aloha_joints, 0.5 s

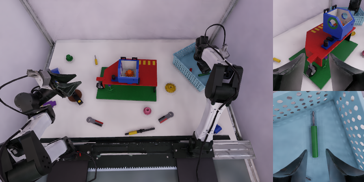R joints -7 124 97 -45 42 63, 452 -455 71, 15 -69 -71, -98 -22 1, 33. L joints 24 67 20 73 74 -25, 284 251 251, 62 -77 14, -78 -62 0, 41. Camera -89 -10 837, 47 -2 -88, -2 -100 1
[0.422, 1.173, 0.348, 1.278, 1.288, -0.439, 0.48, -0.126, 2.171, 1.695, -0.779, 0.738, 1.097, 0.39]

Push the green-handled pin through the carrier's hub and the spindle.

[0.422, 1.173, 0.348, 1.278, 1.288, -0.439, 0.48, -0.151, 2.264, 1.750, -0.767, 0.710, 1.040, 0.40]
